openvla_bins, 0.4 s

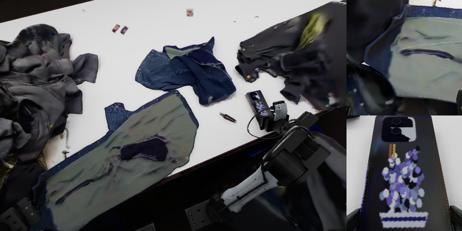R 441 -3 889, -20 -45 87, 97 -22 11, 77. L -421 281 504, -26 11 96, 76 -59 27, 98. Camera 826, 0 -43 -90

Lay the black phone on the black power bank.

128 128 128 129 128 129 255 128 128 128 128 128 128 255
